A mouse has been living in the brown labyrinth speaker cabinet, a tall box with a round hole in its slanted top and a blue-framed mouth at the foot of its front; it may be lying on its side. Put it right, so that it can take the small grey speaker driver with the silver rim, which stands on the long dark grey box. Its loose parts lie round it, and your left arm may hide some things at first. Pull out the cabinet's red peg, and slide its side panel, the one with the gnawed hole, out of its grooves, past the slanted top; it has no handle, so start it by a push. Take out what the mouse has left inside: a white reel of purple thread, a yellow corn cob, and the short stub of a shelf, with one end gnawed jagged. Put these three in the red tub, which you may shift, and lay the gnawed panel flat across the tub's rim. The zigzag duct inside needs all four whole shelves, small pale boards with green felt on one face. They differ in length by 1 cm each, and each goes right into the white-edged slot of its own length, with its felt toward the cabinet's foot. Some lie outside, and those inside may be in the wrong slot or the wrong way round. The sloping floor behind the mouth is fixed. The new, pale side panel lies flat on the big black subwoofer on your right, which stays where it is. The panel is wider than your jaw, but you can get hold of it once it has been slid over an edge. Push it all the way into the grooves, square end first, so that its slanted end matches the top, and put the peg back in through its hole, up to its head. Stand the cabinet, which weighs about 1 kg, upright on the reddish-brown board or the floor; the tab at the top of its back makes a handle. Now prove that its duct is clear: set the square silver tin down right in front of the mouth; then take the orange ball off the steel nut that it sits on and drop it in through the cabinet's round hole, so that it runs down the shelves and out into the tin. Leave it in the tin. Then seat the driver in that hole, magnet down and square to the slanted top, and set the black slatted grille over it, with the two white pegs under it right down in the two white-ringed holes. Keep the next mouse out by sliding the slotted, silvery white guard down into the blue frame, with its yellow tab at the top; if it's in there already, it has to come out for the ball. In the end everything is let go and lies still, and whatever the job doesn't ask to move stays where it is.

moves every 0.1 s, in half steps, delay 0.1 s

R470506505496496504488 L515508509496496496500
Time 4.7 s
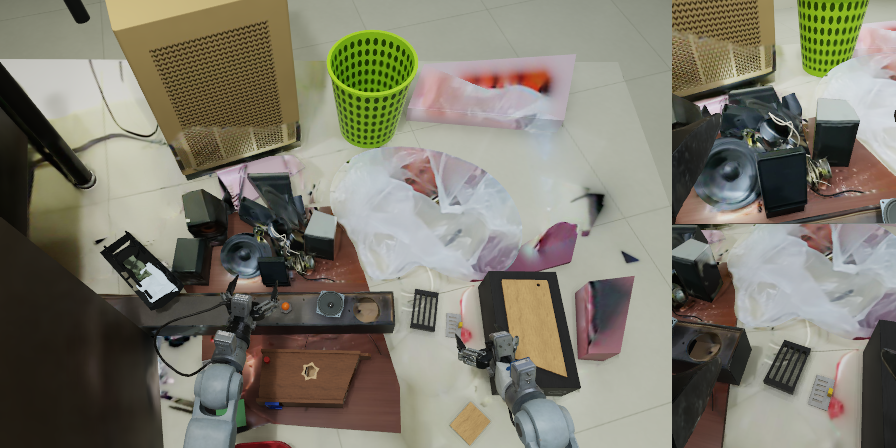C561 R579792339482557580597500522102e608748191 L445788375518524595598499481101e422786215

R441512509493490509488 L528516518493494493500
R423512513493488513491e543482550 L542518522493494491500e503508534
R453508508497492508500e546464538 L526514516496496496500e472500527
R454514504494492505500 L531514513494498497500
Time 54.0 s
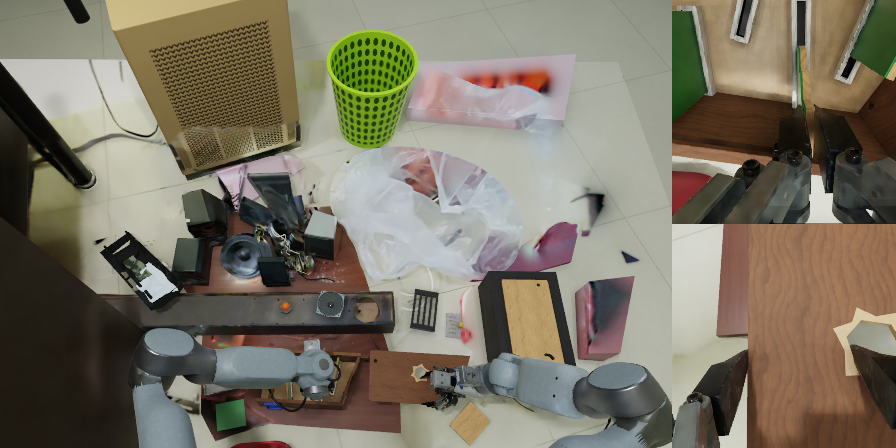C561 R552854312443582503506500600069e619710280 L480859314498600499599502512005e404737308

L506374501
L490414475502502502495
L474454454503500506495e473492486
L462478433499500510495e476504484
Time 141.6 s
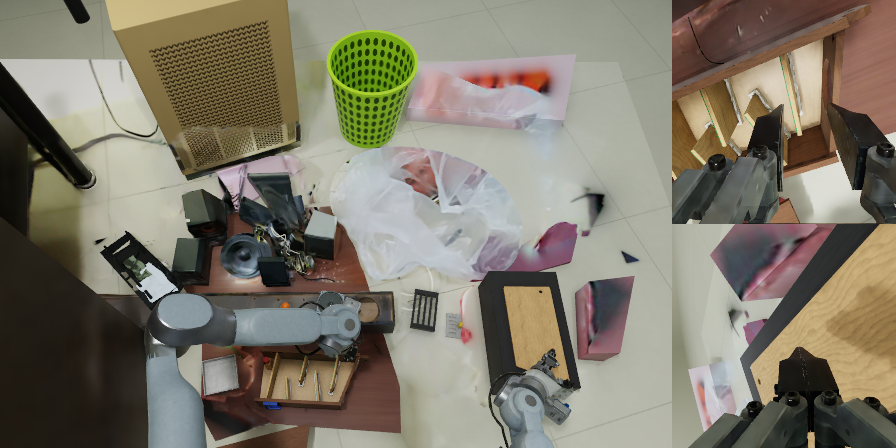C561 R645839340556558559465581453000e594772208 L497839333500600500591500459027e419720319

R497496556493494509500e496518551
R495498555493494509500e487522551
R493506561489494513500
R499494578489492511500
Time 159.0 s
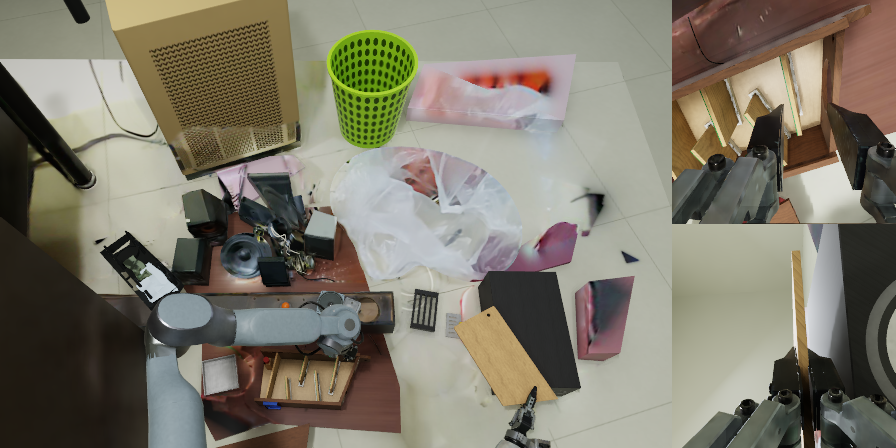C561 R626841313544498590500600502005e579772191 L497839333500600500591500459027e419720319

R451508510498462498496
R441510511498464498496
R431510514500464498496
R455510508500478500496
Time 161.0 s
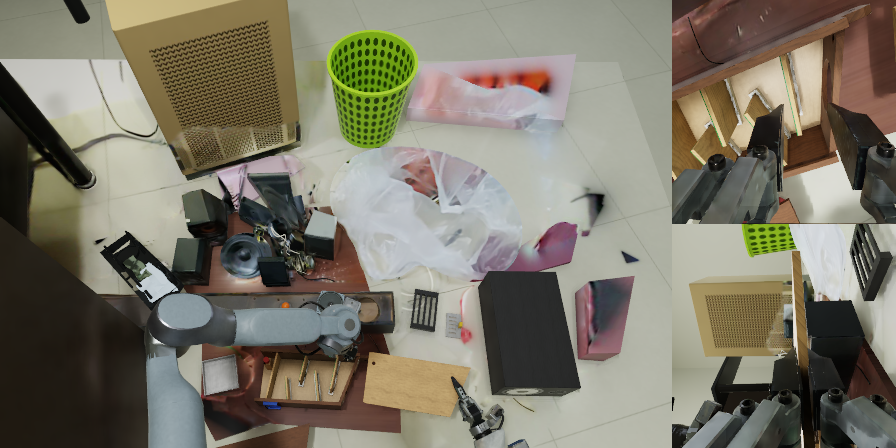C561 R573852322458498591501600503005e591775212 L497839333500600500591500459027e419720319

R480510502500494500496
R488506503500496500496
R488504505502494500496
R484506503502492500496
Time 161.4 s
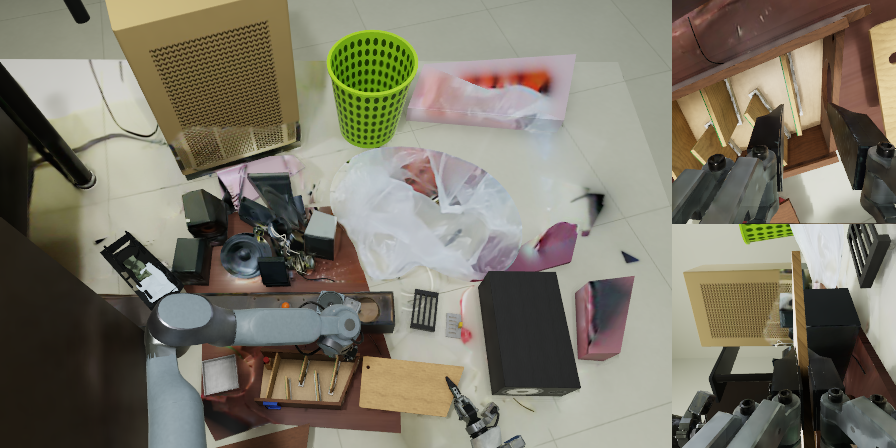C561 R570854322454497589501600503005e590776215 L497839333500600500591500459027e419720319

R484508503500494500496
R490506501
R494502501
hold
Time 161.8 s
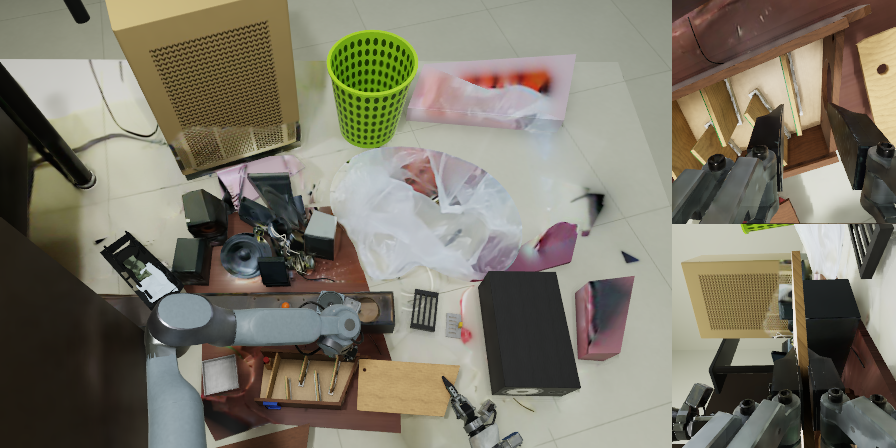C561 R568855322452497587501600503005e589777217 L497839333500600500591500459027e419720319

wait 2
R494508503
R490516505500498500496
R488520505
R491520507498498498496
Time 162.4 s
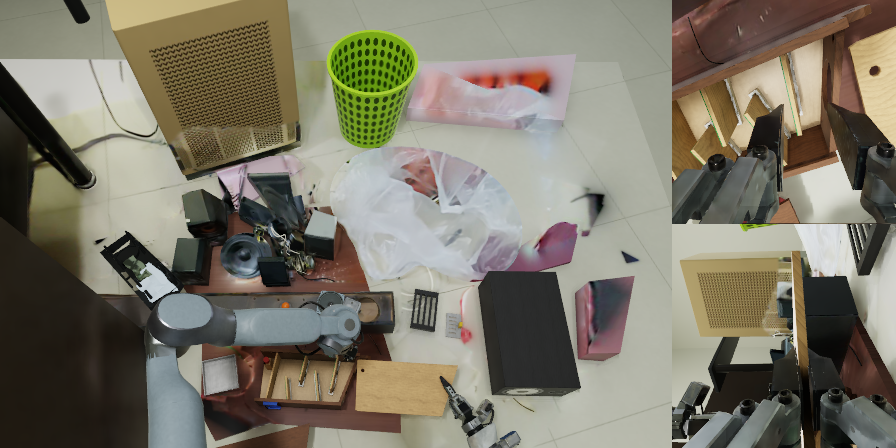C561 R567857323451497587501600503005e588779220 L497839333500600500591500459027e419720319

R488520505
R491520507
R493512511
R497506514
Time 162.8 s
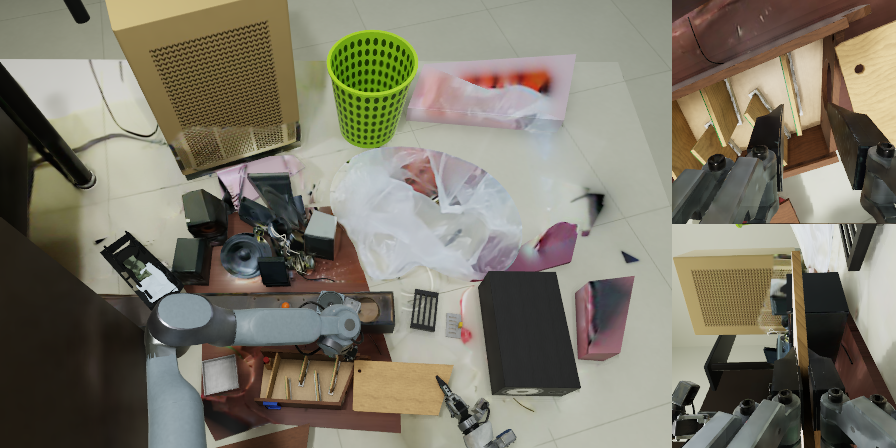C561 R565860325450498587501600503005e586780224 L497839333500600500591500459027e419720319

R499500516
R497502516498502500496
R493502511
R489500507498502500496
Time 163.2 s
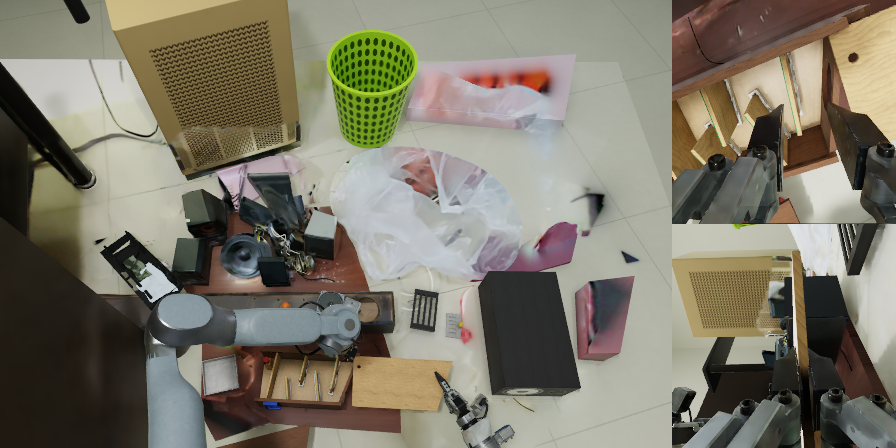C561 R564860328451499587501600502005e585781225 L497839333500600500591500459027e419720319

R486502501496500502496
R486500501
R486500501
R486500499
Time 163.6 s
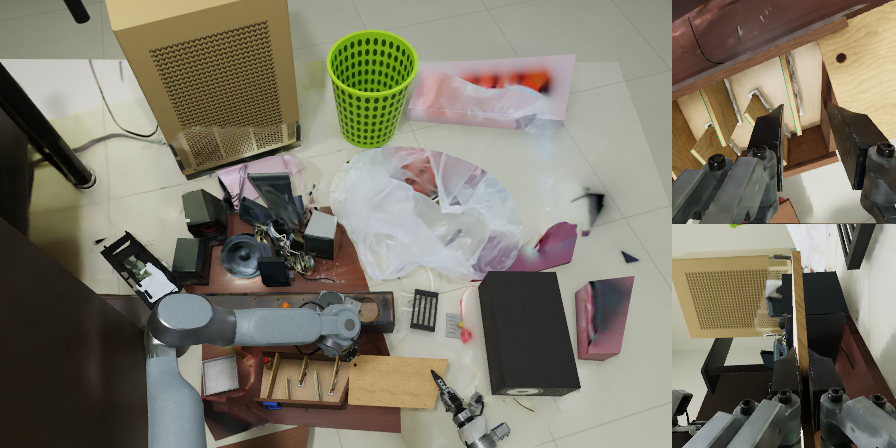C561 R561861328450500587500600500005e585781224 L497839333500600500591500459027e419720319

R484500499
R484500499
R484500499
R484500499
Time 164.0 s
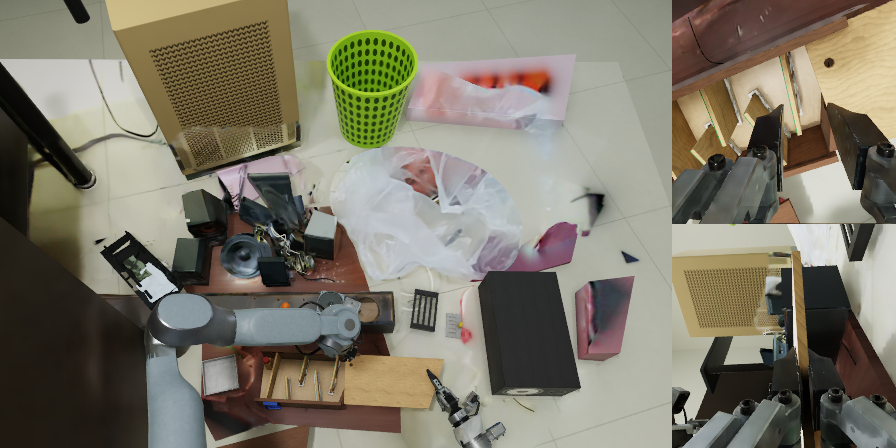C561 R558861329450500587500600500005e584781223 L497839333500600500591500459027e419720319

R482500500e492502483
R482500500e492502483
R476498500
R472498500
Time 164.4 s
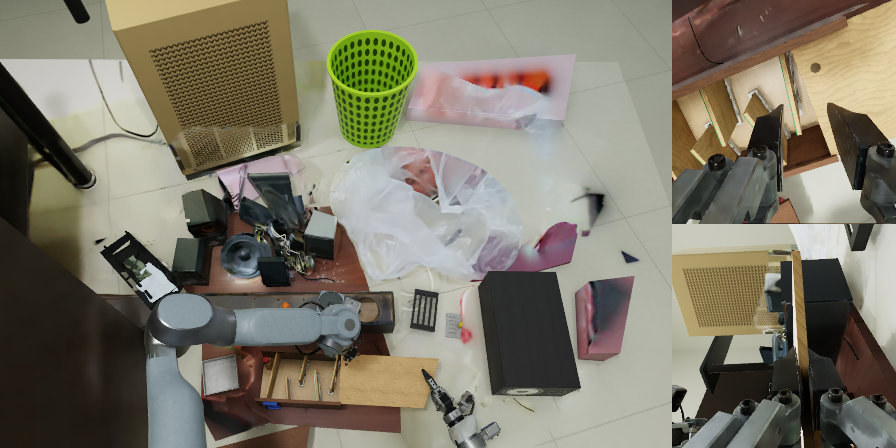C561 R554861329450500587500600500005e582782221 L497839333500600500591500459027e419720319

R468498499
R474500498498500500496
R480500500
R490500499
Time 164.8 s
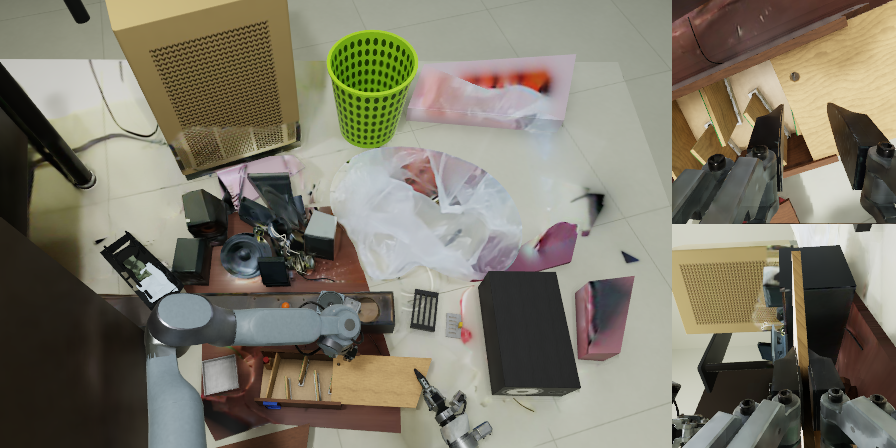C561 R549860329450501587500600499005e581782219 L497839333500600500591500459027e419720319

R490500497
R486500497
R484500499
R484500499500498502496
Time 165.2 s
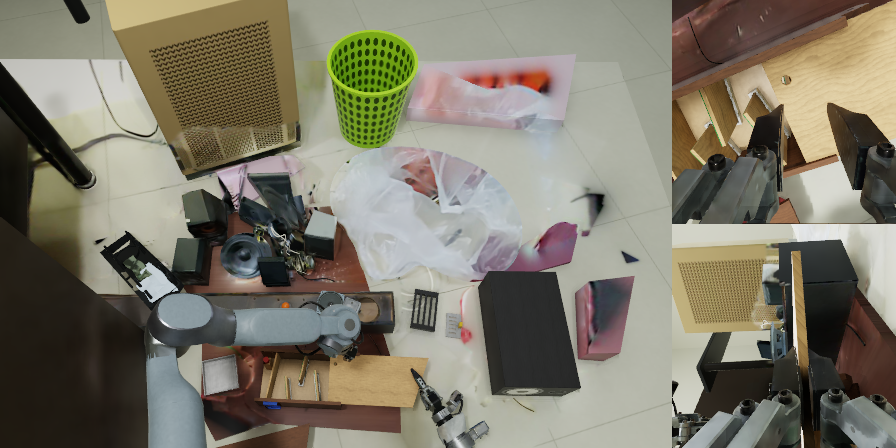C561 R547860330450501587500600499005e581782219 L497839333500600500591500459027e419720319

R488500497
R492500499
R494500499
R494500499
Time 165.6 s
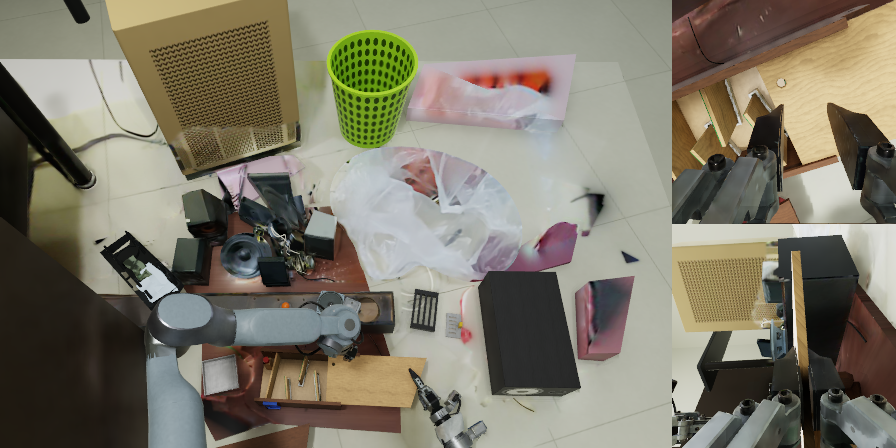C561 R545861329450500586500600500005e580782219 L497839333500600500591500459027e418719319

R494500499
R496500498
R496500498
R496500498
R496500498
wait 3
R498500498500500500520 L470506503500506500508
R498500498500500500520 L442512503500514500508
R500500500500500500516 L420516505500514502506
R506502499500500498505 L422516501500514500500e461462493
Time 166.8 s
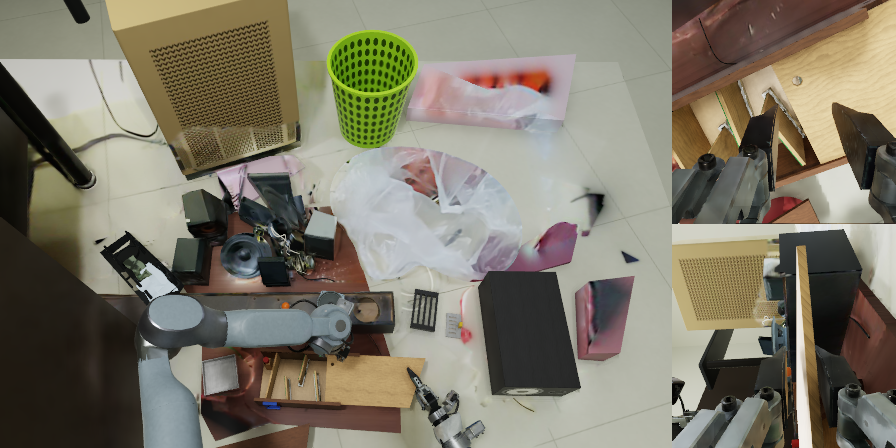C561 R544860329449500586499600500023e580782219 L488841334500600501588500452035e413717318

R506502499 L424514501498516500500e470452497
R508502501 L416514505500516504500
R530502499 L418514505500514502500
R552504497 L422516499498514500500e475460492
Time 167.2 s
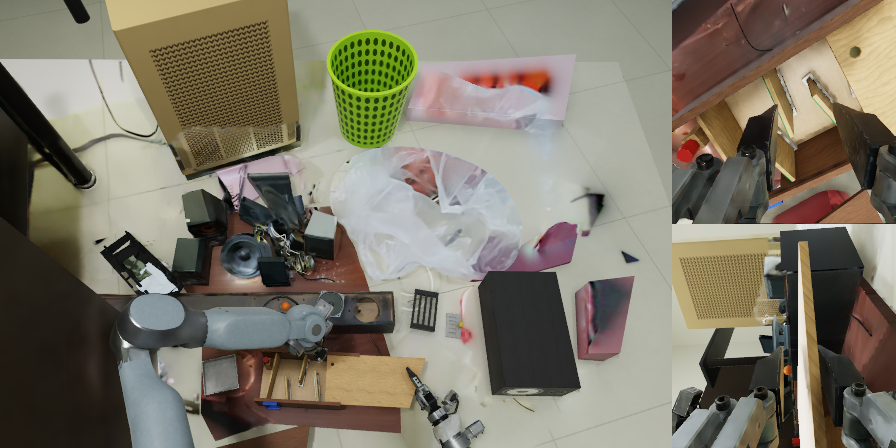C561 R545860329449499586499600500023e581782220 L474844334500600501582500442035e406711316

R566506498 L424514501498514500500e488450497
R566504498 L418512507502516504500
R566504498 L418514505500516502500
R566506498 L420516501498516502500e490464495
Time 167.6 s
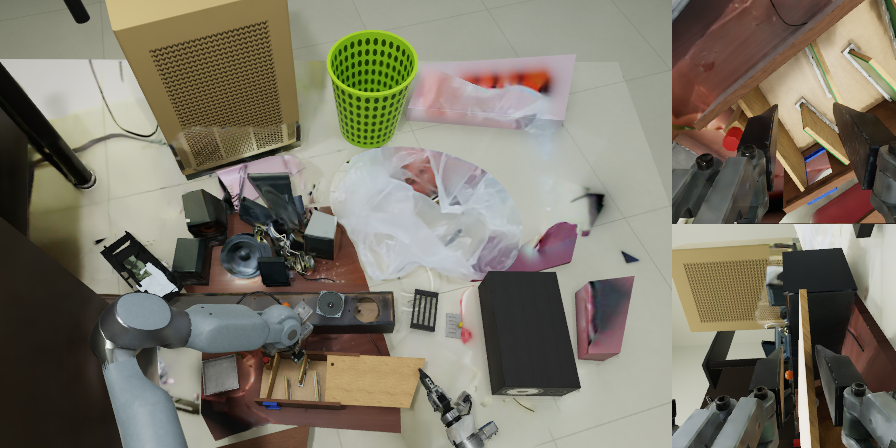C561 R556860328449499586499600500023e584781221 L460847335501600500574500433035e401704315

R542506496491498489477 L422518505500514502500e504458502
R517508492484492481477 L419520509502516502500
R503496490486490483485 L422522505500514502500
R499496490484488479500 L446532503500506502500e519492510
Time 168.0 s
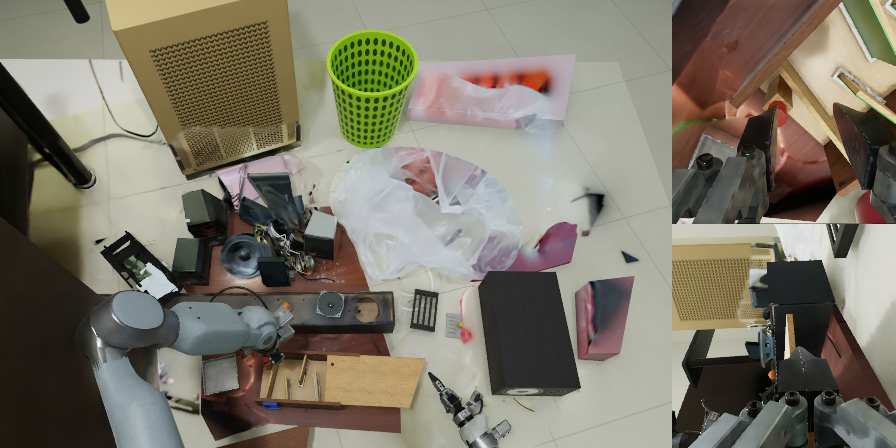C561 R560862327445512583509599492000e591776217 L445851336501600500566500425035e401700314

R499498488480486476500 L474538504e540500521
R499494486478486474500 L486544503
R497492486478484474500 L488546501
R495492486480484474500 L496530498498500500472
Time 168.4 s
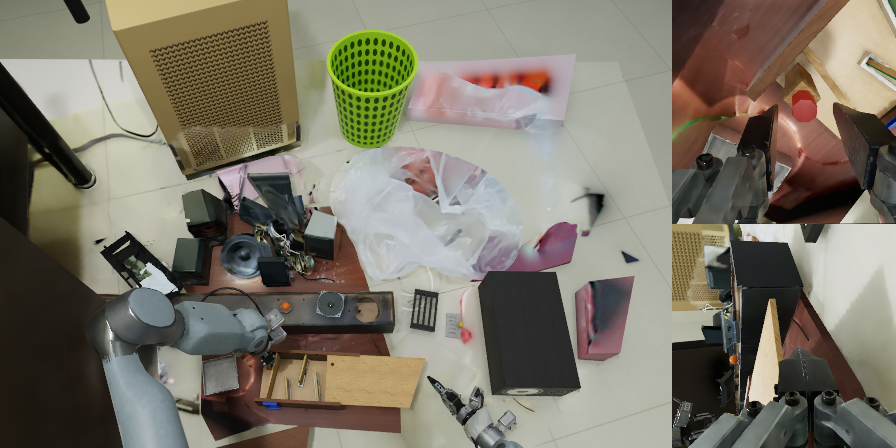C561 R559863323441536572528593477000e601767211 L442858336500600501566500425035e405701316

R497492490480484474500 L498512500498500500472e525498512
R493494487478484474500 L496502504500500502480e527488512
R495492488478484474500 L498500502502500502492
R495494488478484474500 L498500500502500500492
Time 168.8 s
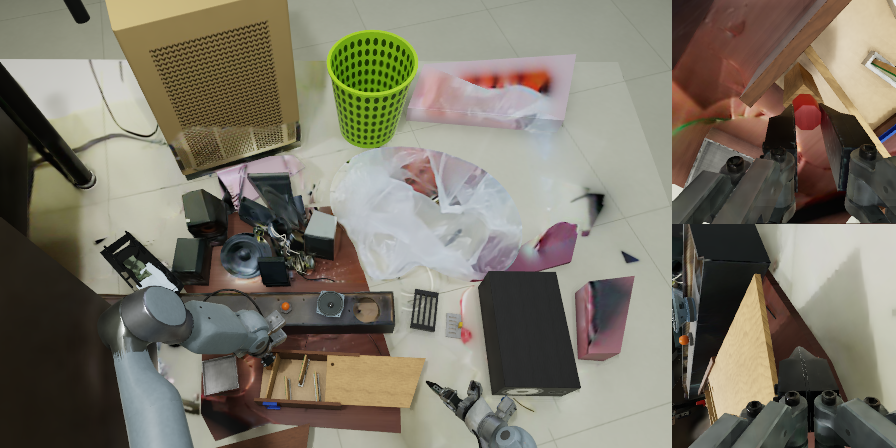C561 R558864320442558557549581467000e609759211 L442860336500600500566500425016e408702318

R495494490478484474500e539462529 L498500500500500500492
R495492494480484474500e538466539 Le514492505
R493492495480482474500 Le519490506
R491496491478482474500
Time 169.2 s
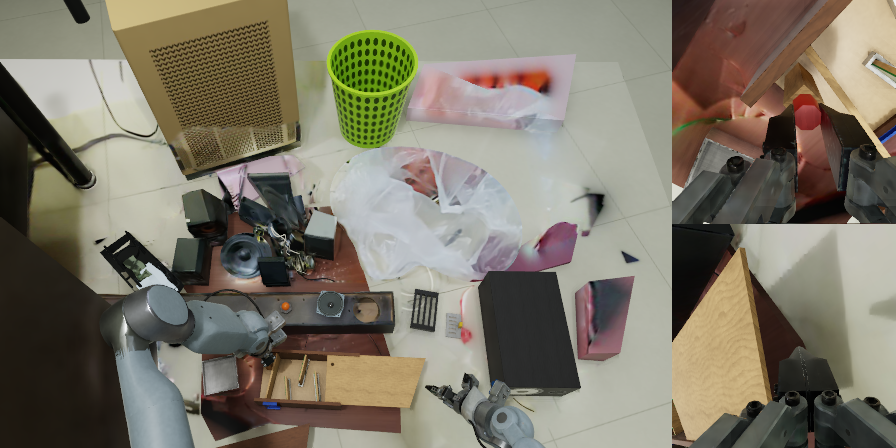C561 R557865316450577539567563461000e615754216 L442860336500600500566500424015e410702318

R493494495480484474500
R494492497480484474500e515490557
R493494495478484474500e514492567
R488494499486488481500
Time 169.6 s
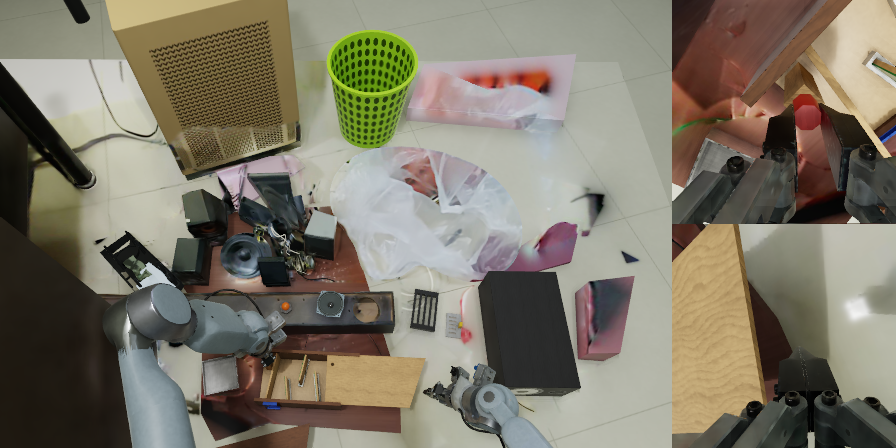C561 R556865313462591519582542461000e616754224 L442860336500600500566500424015e411701319

R474494504493492489500 Le512494505
R460498502495498492500e495510533 Le514492505
R449494509497500494500e493510537
R438494507497500494500
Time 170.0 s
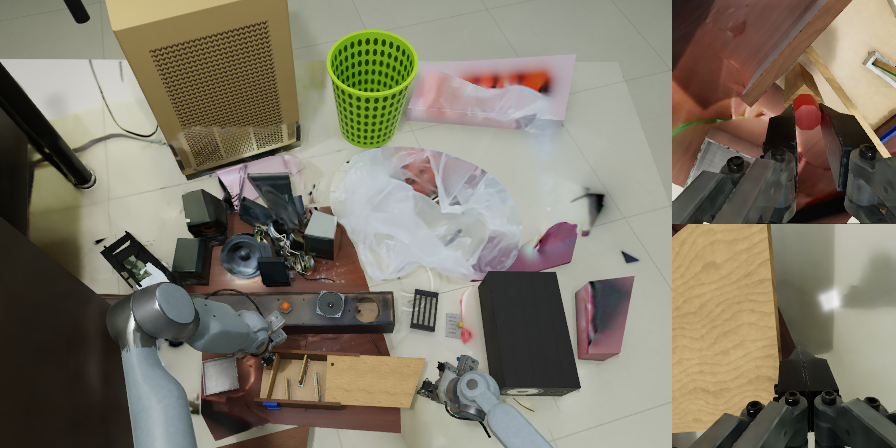C561 R549865313468594514586535462000e615756232 L442860336500600500566500425015e412700319

R428494508495500492500
R440492507
R445490511500500496500e479522532 L498482500
R445496509497502490500e471526539 L498462500
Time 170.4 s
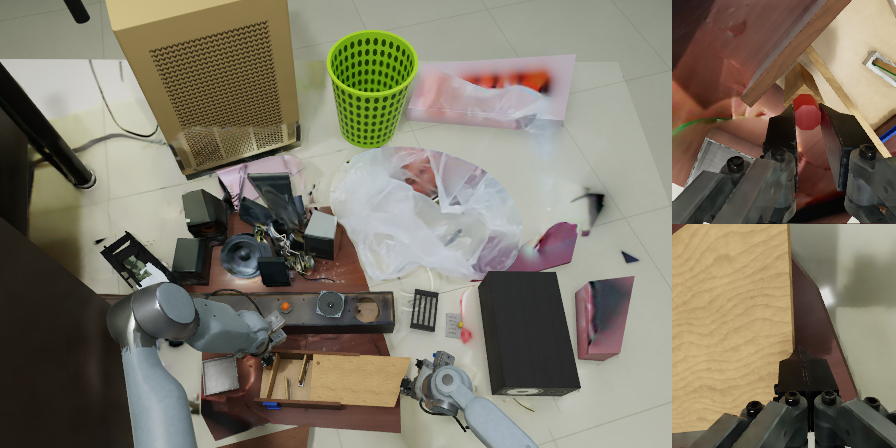C561 R538864314473596512587529461000e610762237 L442859336500600500565500424015e412699319

R444492507 L500466500
R442492507498500496500 L500466500e504464498
R446496507495502490500 L500460498e506458497
R446496507 L502466500
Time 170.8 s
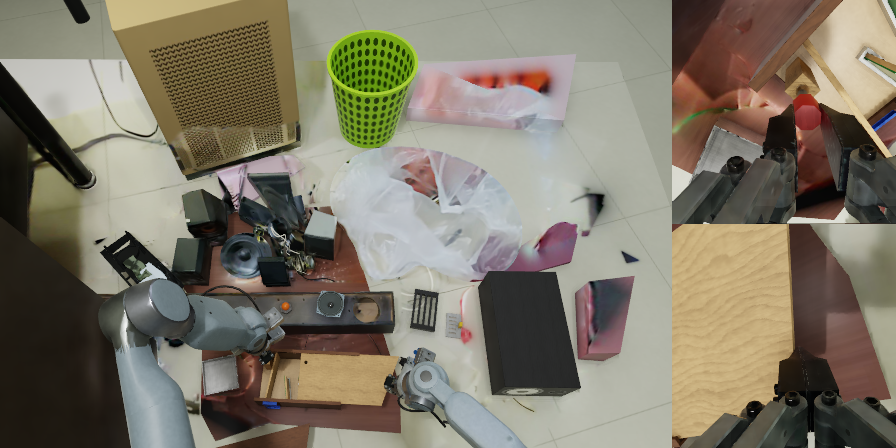C561 R525863315478597509589524461000e603768243 L442851337500600500566500425015e412693318

R451496508497500494500 L504486496
R450500506497502490500 L501498492
R432496508497502492500 L501500494
R444496507497502492500
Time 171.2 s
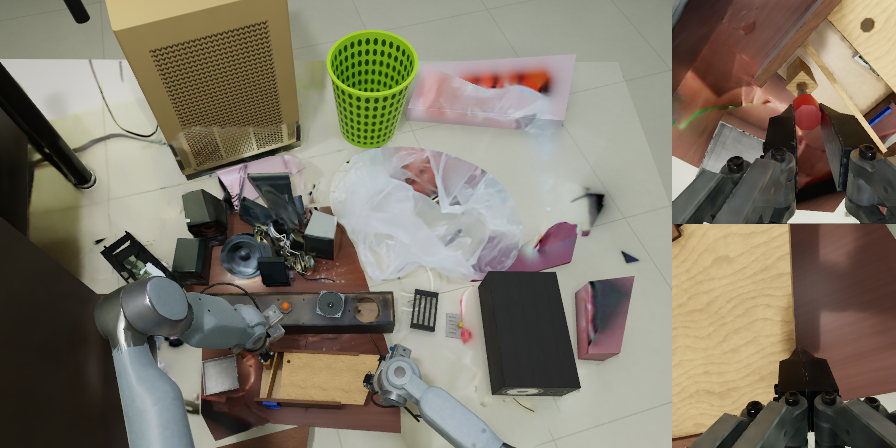C561 R513863316482598508590519461000e594774249 L442850337500600500566500425015e412690318

R470498507
R476500504498500496500 Le512494503
R480502504497502494500e480502528 Le512494503
R472500504e481502532
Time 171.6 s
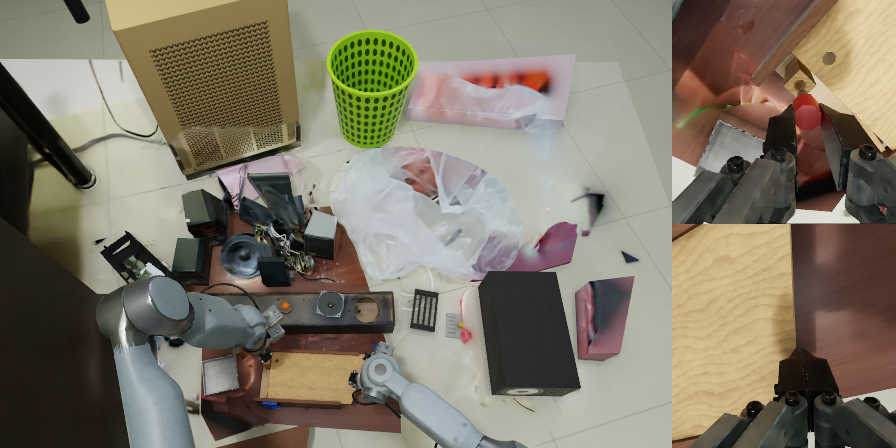C561 R506862316485599507590516460000e587777253 L442850336500600500566500425015e413690318

R486500503
R490500501
R490500501498502498500
R488500501e492496523
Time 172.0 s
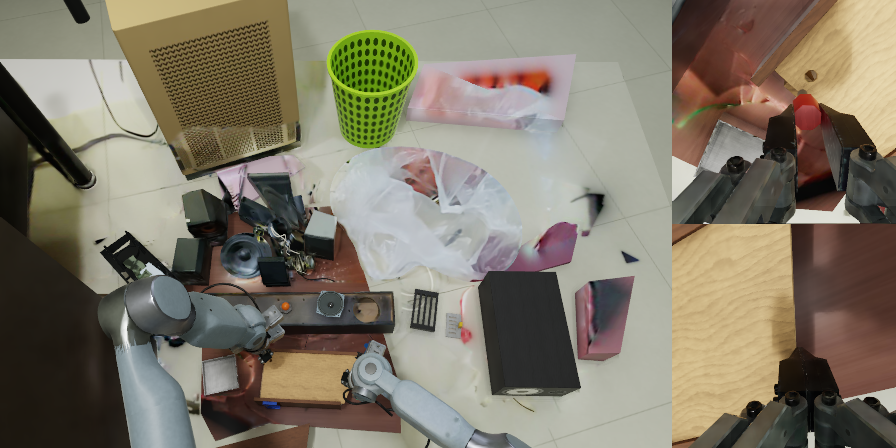C561 R503862317486599506591515460000e585777257 L442850336500600500566500425015e414690319

R490502503e496492526
R492502503498500496500
R492502503
R492500503
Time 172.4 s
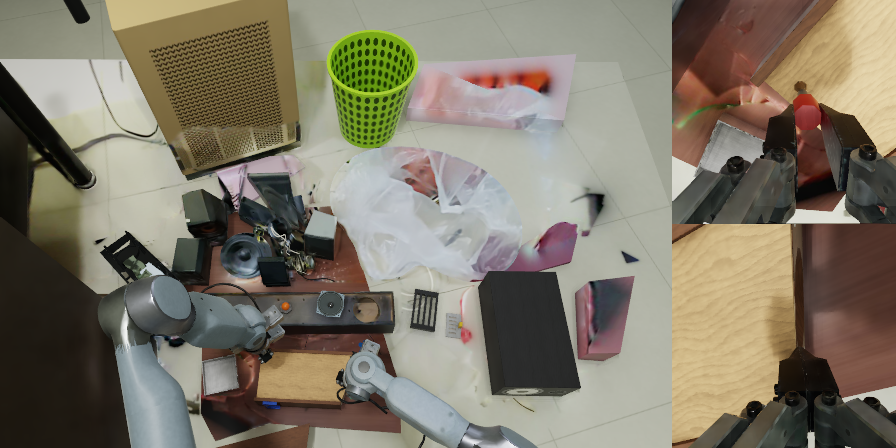C561 R501862317488599505591513461000e583777260 L442850336500600500566500425015e414690319

R494498501
R498498500e507494509
Re507494509
hold
